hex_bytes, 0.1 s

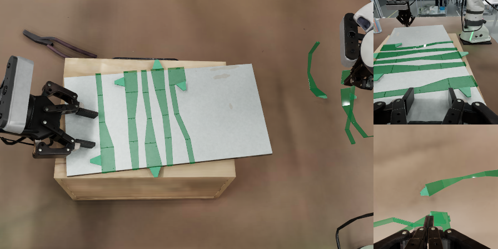R 491 807 468, 0 100 0, 13 0 99, 2. L -116 688 267, 86 50 0, 0 0 -100, 57. Camera 917, 9 92 38, 100 -10 0

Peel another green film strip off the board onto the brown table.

800800800800800800FF68008008008008008005B9
